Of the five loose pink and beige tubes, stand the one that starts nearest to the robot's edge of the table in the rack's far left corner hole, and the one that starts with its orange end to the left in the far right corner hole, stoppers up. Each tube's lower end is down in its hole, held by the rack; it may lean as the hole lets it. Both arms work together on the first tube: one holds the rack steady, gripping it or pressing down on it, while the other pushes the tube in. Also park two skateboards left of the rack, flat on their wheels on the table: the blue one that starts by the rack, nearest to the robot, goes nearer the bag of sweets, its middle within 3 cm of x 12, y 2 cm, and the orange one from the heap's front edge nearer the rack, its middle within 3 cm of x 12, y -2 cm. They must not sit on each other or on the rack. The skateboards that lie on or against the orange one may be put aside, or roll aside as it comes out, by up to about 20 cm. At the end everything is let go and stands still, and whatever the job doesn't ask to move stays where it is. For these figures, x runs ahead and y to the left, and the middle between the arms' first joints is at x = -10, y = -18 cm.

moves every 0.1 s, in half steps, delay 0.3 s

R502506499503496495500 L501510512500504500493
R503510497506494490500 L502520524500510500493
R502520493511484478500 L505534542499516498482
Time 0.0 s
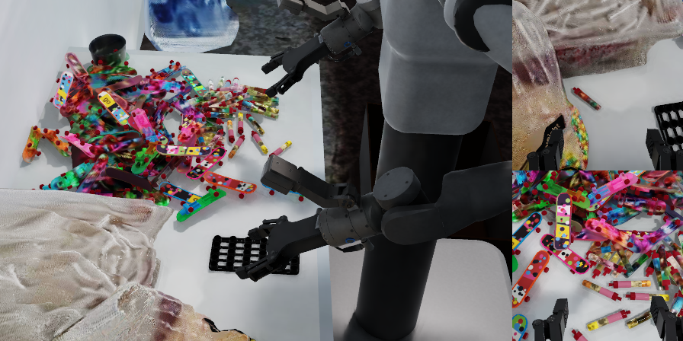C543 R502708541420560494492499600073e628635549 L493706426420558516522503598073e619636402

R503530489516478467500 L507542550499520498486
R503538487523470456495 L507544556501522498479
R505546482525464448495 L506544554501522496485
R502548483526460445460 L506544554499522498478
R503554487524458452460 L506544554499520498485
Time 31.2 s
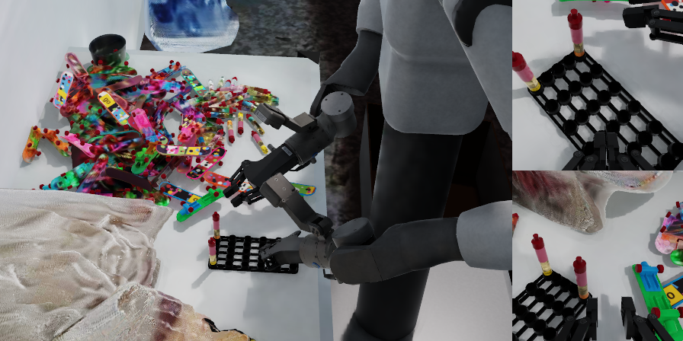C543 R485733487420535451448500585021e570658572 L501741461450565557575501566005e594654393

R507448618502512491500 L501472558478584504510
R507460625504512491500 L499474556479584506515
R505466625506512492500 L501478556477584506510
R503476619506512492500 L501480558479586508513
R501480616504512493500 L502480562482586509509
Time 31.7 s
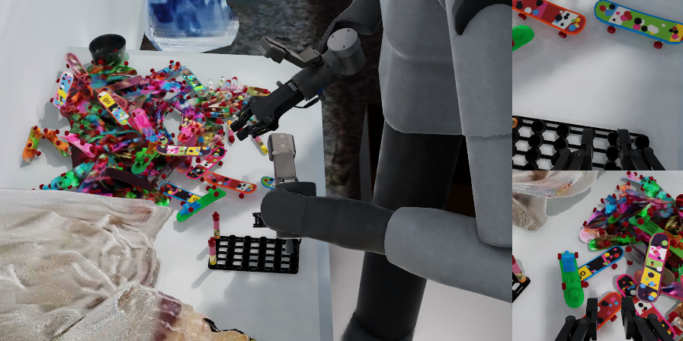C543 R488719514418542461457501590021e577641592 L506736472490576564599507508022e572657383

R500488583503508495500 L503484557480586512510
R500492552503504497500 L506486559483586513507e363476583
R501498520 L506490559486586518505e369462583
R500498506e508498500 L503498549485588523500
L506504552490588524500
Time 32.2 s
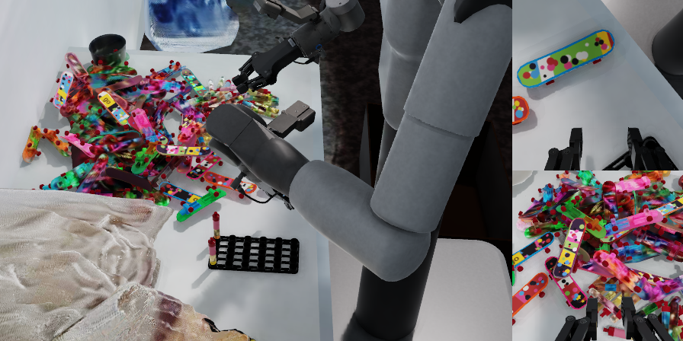C543 R488713544417549471467500595021e577620603 L511734487530589535570504429042e536659399

L508508552492588525500
R501500496 L508516545494576522500e453460594
R501500496 L507522540497564519500
L502520524499544513500
L507516517502528506500
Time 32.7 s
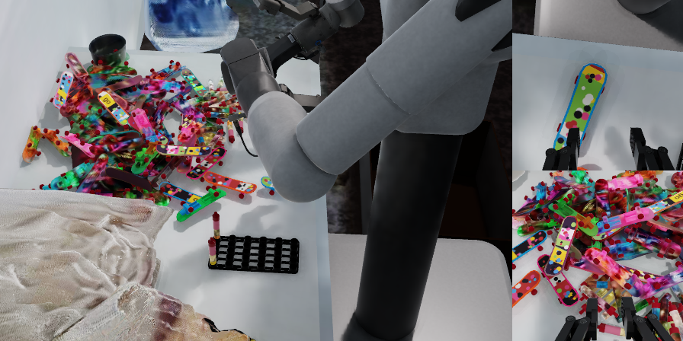C543 R488713546418549472468499595021e578619604 L514735500526597502501502400045e513650422

L502508508501514504500e482478519
L504500505e482478511
L494496500
L501496502
L503496503
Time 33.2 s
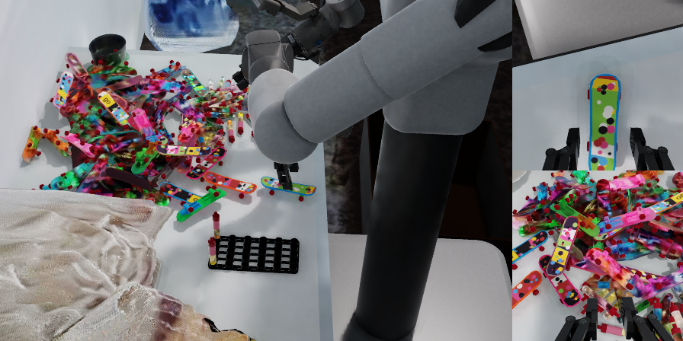C543 R488713546418549472468500595021e578619603 L515740504517598496473500404045e510646433

L503496503
L503496503
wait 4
L502514501
L504530501
L505542496
L503546497e506502523
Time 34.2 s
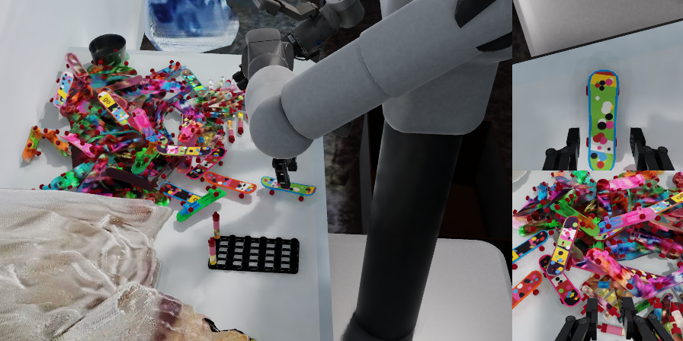C543 R488713546418549472468500595021e578619603 L515740505516599496472501404045e509645434

L501534498498500499490e501496520
L494520493498502501490
L495508497500500500482
L497504497498500501487
L499502496498500501469
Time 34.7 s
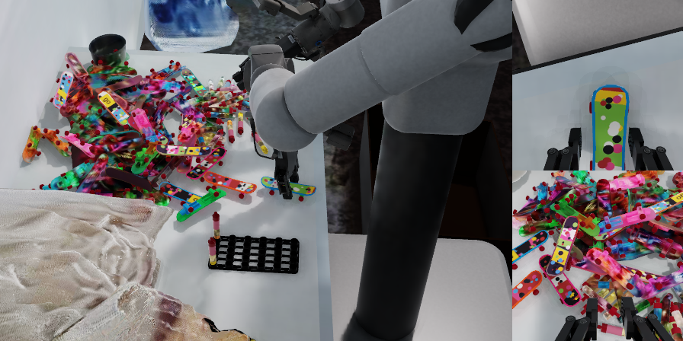C543 R488713546418549472468500595021e578619603 L516748505517598496471501404039e510645438

L499502496498500501469
L499502496500500500469
L499502496
hold
hold
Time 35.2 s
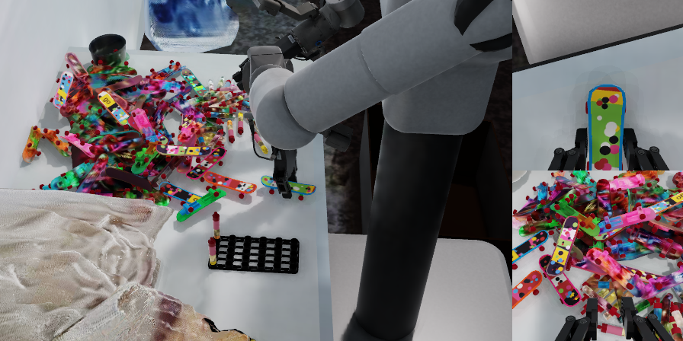C543 R488713546418549472468500595021e578619603 L516749505517598495471501404032e510645438

hold
L499486498
L499470498
L498442492500498500490
L497424480
L489450439502494501490
L487482400502490501490e465460395
L487498375500488500490e471454388
L481498370501490502490
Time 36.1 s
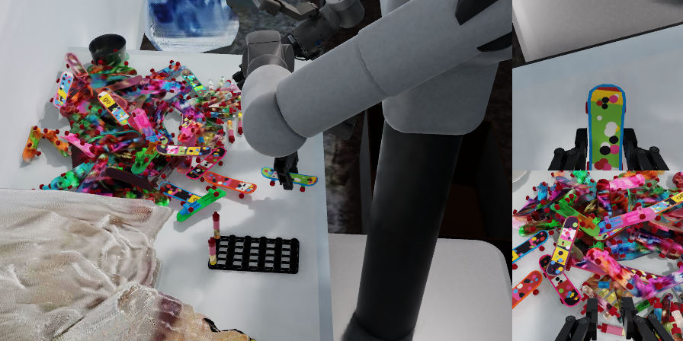C543 R488713546418549472468500595021e578619603 L515738500517598495472500404032e506642429

L486500371500490500490
L488500373500488500490
L489500375500488500490
L491500374500488500490e529456401
L489500377500488500490e535456409
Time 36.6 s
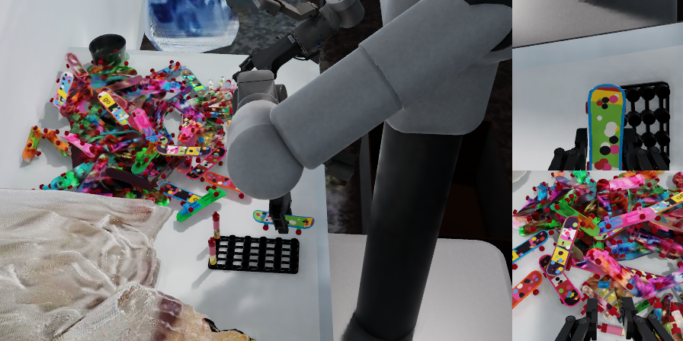C543 R488713546418549472468500595021e578619603 L512738468517599497482500402032e504633401

L488500379500490500490
L489518408500492500490
L492534434500492500490
L499542467
L503546487
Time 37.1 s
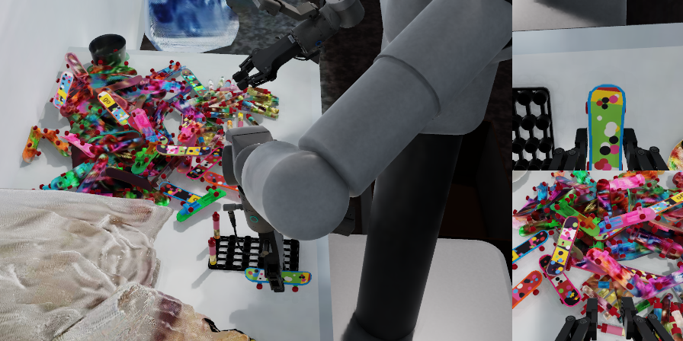C543 R488713546418549472468500595021e578619603 L509738439517599499491500400032e511624378

L503534503
L501520502
L499510502
L501504504
hold
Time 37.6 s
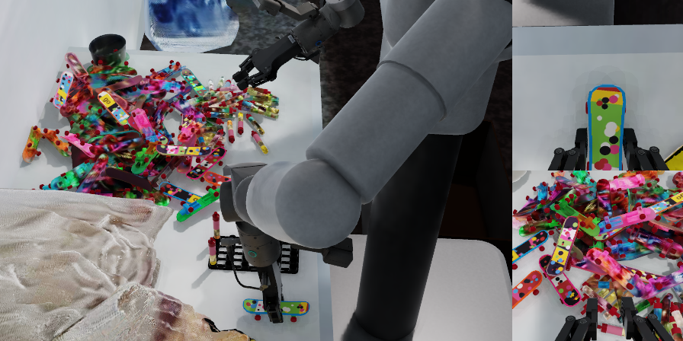C543 R488713546418549472468500595021e578619603 L508748431517599499495500400032e514626377

hold
hold
L501502502500500500514
L501502502500500500509
L501502502500500500507
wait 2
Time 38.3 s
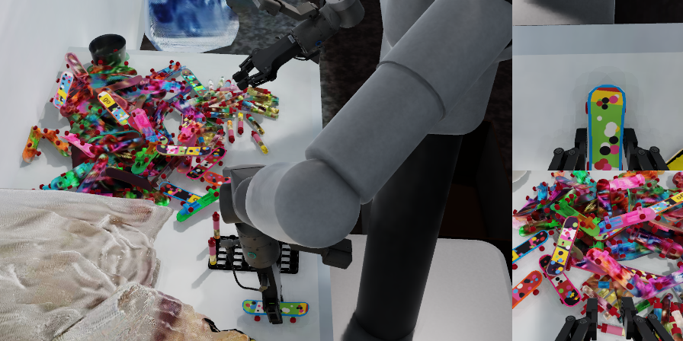C543 R488713546418549472468500595021e578619603 L508749431517599499494500400036e514626377

hold
L500482500
L500466500
L497438511
L494420522501502502500
L488440563504510507500
L488468599505514511500
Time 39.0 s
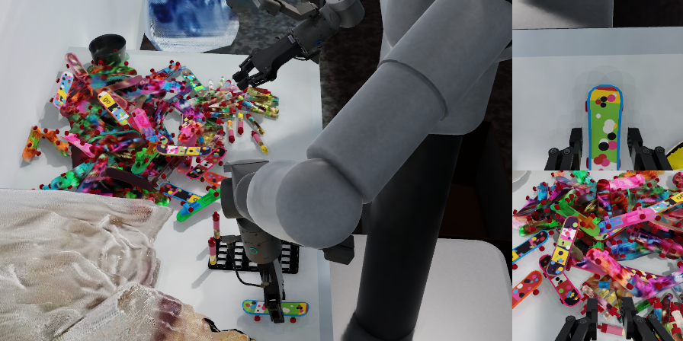C543 R488713546418549472468500595021e578619603 L509744431518598499494500400040e513625377

L491484627503516512500
L491490633503516512500
L491494635505518511504e464540595
L491494633503518512500e470534602
L482494633503516512500
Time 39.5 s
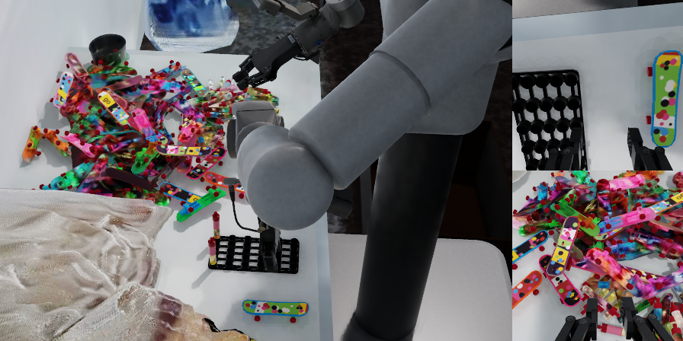C543 R488713546418549472468500595021e578619603 L506734451510599499485500401040e507625385

L474494632503516512500
L453494623503514512500
L436496615503514512500
L426506601503512512500e492492602
L426514593505510509500e502494597
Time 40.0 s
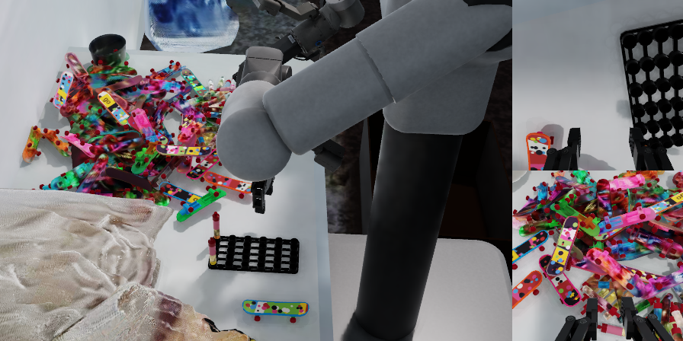C543 R488713546418549472468500595021e578619603 L501733484500600500471500404043e500632411

L447522558502506506500
L474528532
L495520512
L501506502
hold
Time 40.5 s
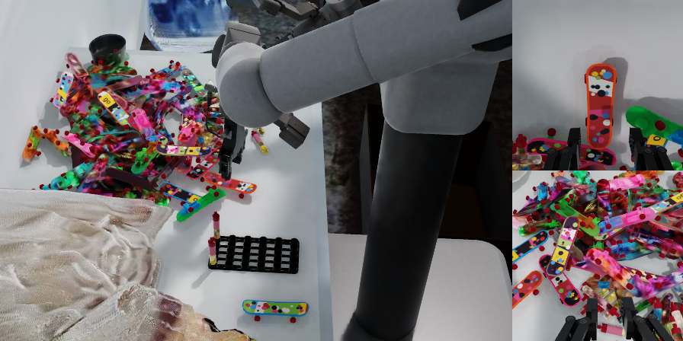C543 R488713546418549472468500595021e578619603 L486736506493600504462501407043e500632433

hold
L513504494500502500500
L524506489
L524530487
L514552492
L509552494e527538509
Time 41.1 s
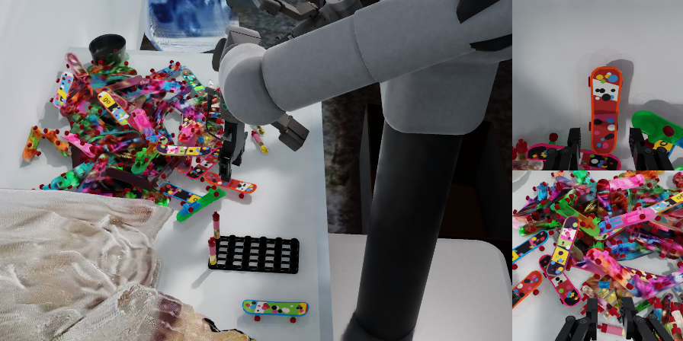C543 R488713546418549472468500595021e578619603 L486738507492600504462501407043e501633435

L506540498e527534507
L506526500499498498491
L502514501500500500491
L501506502500500500482
L502502499500500500486
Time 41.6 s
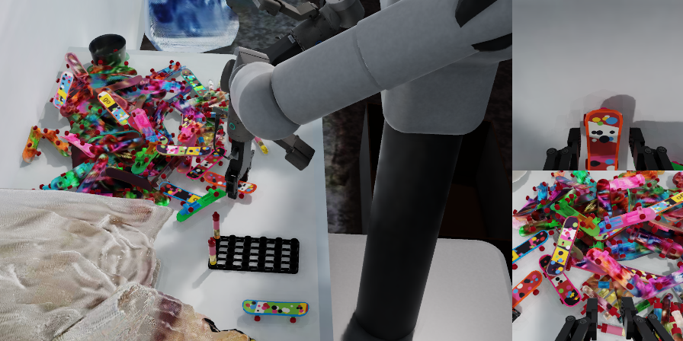C543 R488713546418549472468500595021e578619603 L489748505492600503462500408042e505640436

L502500499500500500469e509514494
L502500499500500500469e511516493
L506500500501498498469
hold
hold
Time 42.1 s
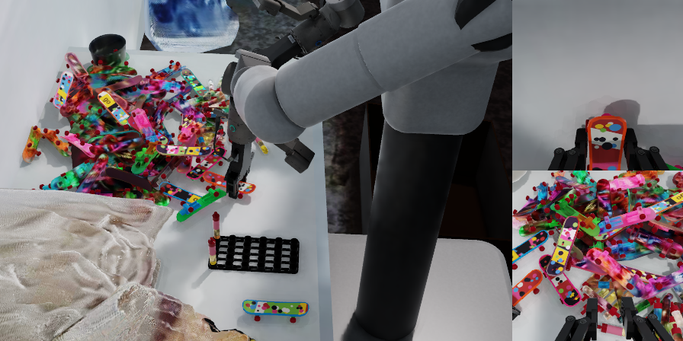C543 R488713546418549472468500595021e578619603 L489749506491600503461500408032e506641436

hold
hold
L508496498
L515494494
L536488486
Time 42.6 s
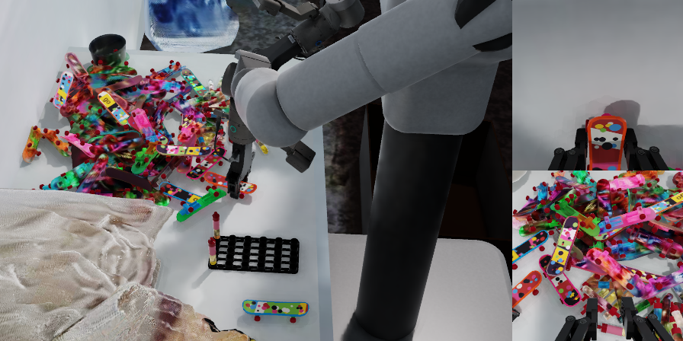C543 R488713546418549472468500595021e578619603 L490749506492600504462500408032e507642435

L552484479
L546456479
L532430479
L520444445502492501490
L525474408502484501490
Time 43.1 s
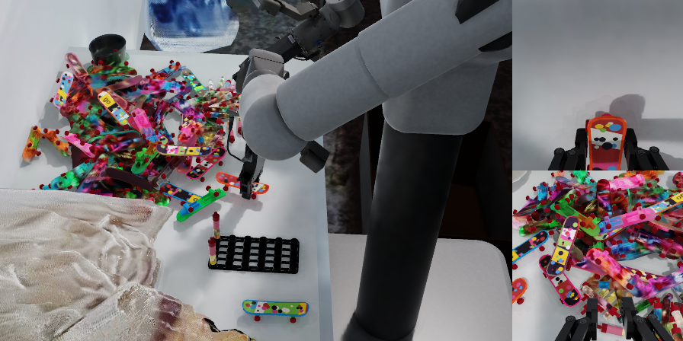C543 R488713546418549472468500595021e578619603 L497746502492600503462500407032e506642428

L528496376498480501490
L532502373499480498490
L531506371499480498490
L531506371499480498490e529468393
L532506373499480498490e534462397
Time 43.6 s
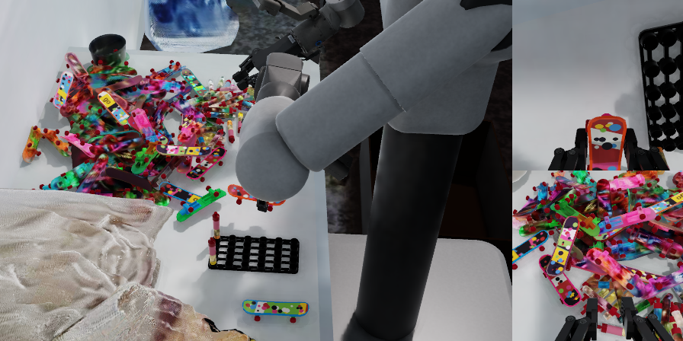C543 R488713546418549472468500595021e578619603 L503737485491600503471500404032e505640409

L525502373498482501490
L523518401500486500490
L519534426500488500490
L512544461499494498490
L504550484
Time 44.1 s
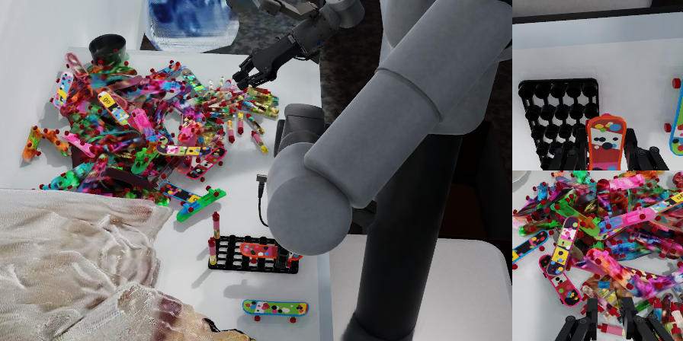C543 R488713546418549472468500595021e578619603 L510739450491600501490500401032e514633381

L499536498
L501522498
L500510500
L500504500
hold
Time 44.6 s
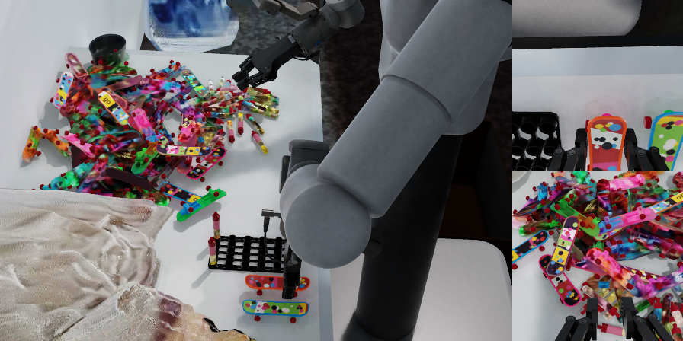C543 R488713546418549472468500595021e578619603 L512748443492600501494501400032e518633378

hold
L500502500500500500514
L500502500500500500509
L500500500500500500507
hold
hold
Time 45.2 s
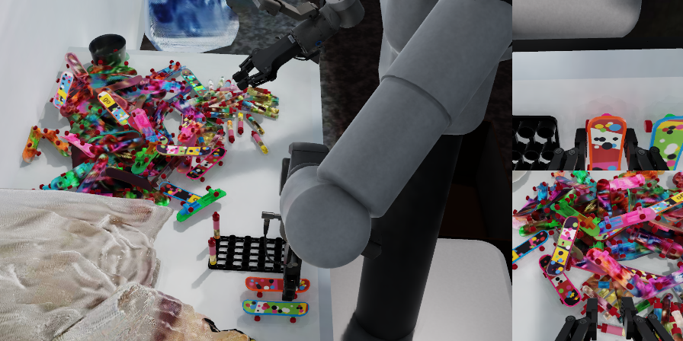C543 R488713546418549472468500595021e578619603 L512749443492600501494501400036e518634378

hold
L500482500
L500464500
L498434501
L494412502
L493422504
L495442504
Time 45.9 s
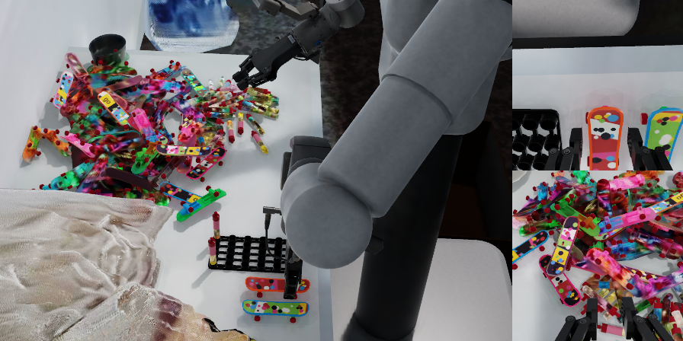C543 R488713546418549472468500595021e578619603 L513744443492600501494500400040e518632377

L497472503
L496490501
hold
hold
hold
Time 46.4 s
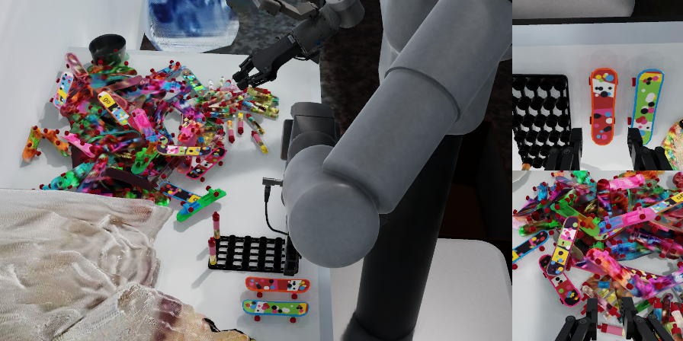C543 R488713546418549472468500595021e578619603 L512731443492600501494501400040e519626372

hold
hold
hold
hold
hold
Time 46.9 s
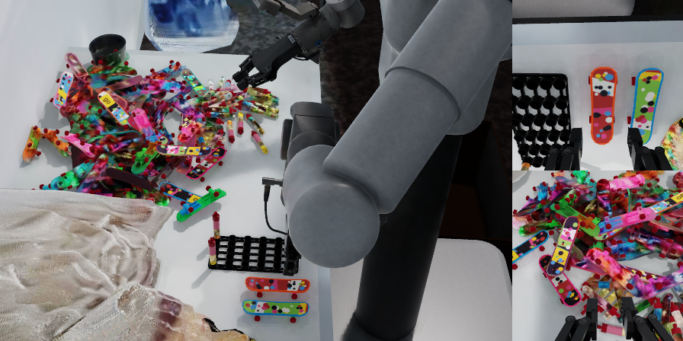C543 R488713546418549472468500595021e578619603 L512731443492600501494501400040e519625372

hold
hold
hold
hold
hold
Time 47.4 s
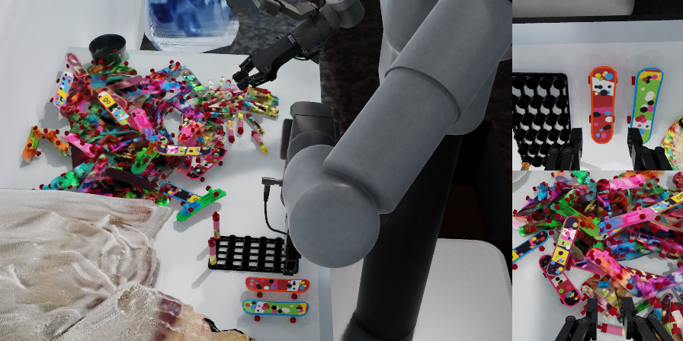C543 R488713546418549472468500595021e578619603 L512730443492600501494501400040e519625372

hold
hold
hold
hold
hold
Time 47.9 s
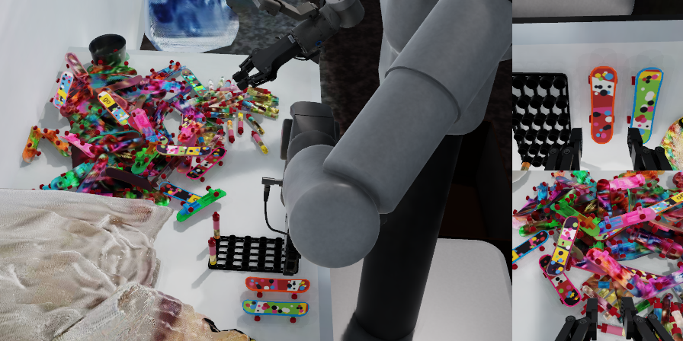C543 R488713546418549472468500595021e578619603 L512730443492600501494501400040e519625372

done
